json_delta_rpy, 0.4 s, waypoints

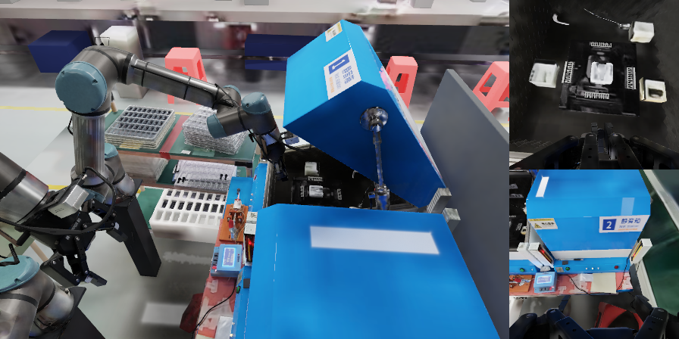R 377 -312 427, 51 1 -86, -1 -100 -2, 88. L 694 190 202, 33 3 -94, 7 -100 0, 13. Camera 672 -604 944, -8 74 -67, 100 10 -1

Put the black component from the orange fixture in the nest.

{"left": {"position": {"x": 121.7, "y": 0.3, "z": -25.6}, "rotation": {"roll": -0.1, "pitch": 1.1, "yaw": -4.0}, "grip": 0.00}}
